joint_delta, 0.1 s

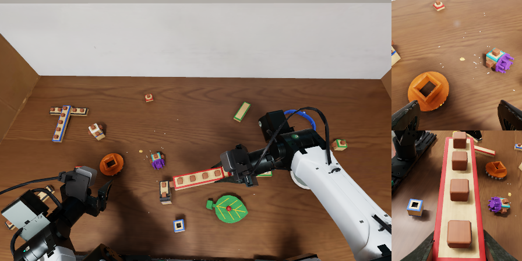R joints 16 86 65 -60 -62 -90, 229 -37 210, -15 87 -47, 96 25 14, 31. L joints 45 40 27 -37 49 47, 222 295 158, 83 -23 -51, -30 -95 -6, 62. Camera 54 4 754, 49 3 -87, 3 -100 -2

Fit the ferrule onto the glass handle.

R501495500499493503469 L521538536476390342499
